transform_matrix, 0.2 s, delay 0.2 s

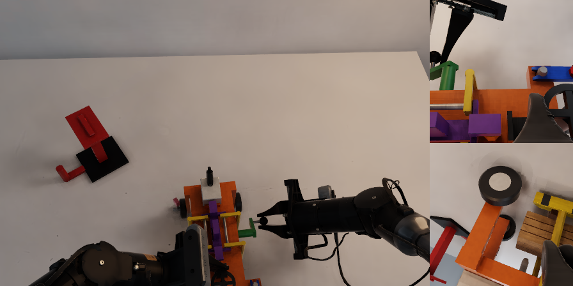R 293 -83 86, 22 70 -68, -93 -6 -36, 16. L 160 10 166, 5 -77 -63, -100 -6 -1, 39. Camera 15 26 813, 54 -2 -84, -3 -100 0
right matrix: 0.296 -0.930 0.217 0.293 -0.709 -0.062 0.702 -0.083 -0.640 -0.361 -0.678 0.086; gripper: 0.016
left matrix: 0.032 -0.998 0.050 0.160 -0.633 -0.059 -0.772 0.010 0.774 -0.007 -0.634 0.166; gripper: 0.039

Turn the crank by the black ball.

right matrix: 0.301 -0.927 0.225 0.289 -0.701 -0.055 0.711 -0.083 -0.646 -0.372 -0.666 0.120; gripper: 0.000
left matrix: 0.036 -0.998 0.052 0.160 -0.635 -0.063 -0.770 0.010 0.772 -0.005 -0.636 0.165; gripper: 0.000
